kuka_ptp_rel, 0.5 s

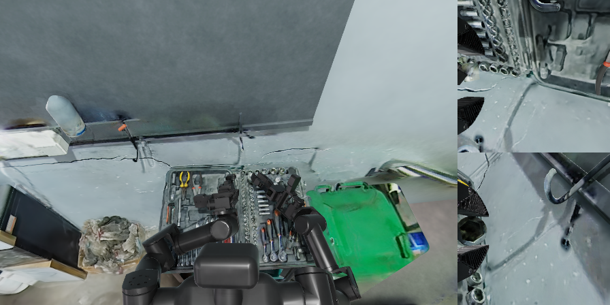R joints -7 -31 11 -99 -66 25 9, 575 -150 321, 80 58 -17, 38 -70 -60, 37. L joints -43 11 -68 -112 110 -77 72, 510 -43 368, 70 -24 -68, 72 17 68, 55. Camera -85 -8 1469, 57 -1 -82, -4 -100 -1

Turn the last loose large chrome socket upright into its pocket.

R: PTP_REL {A1 -5.18, A2 -3.98, A3 -0.80, A4 1.99, A5 -0.08, A6 7.56, A7 -8.84}
R: GRIP(25.8)
L: PTP_REL {A1 3.82, A2 6.56, A3 4.02, A4 -7.12, A5 -1.77, A6 2.97, A7 2.58}
L: GRIP(55.7)
